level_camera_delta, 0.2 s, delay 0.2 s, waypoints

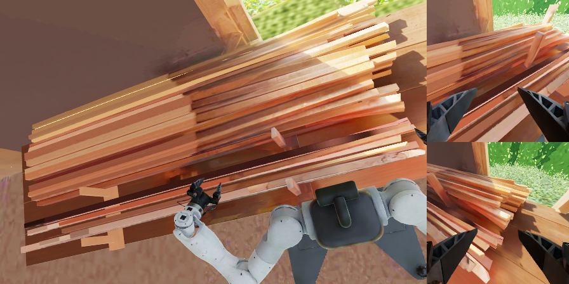R 330 1423 331, -52 58 62, 75 -2 66, 80. L -544 1432 135, 23 64 73, 95 2 -31, 80. Camera 1708, -34 92 21, 94 35 0

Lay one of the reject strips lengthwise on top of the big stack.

R479519490495468489500 L518520501478524532500
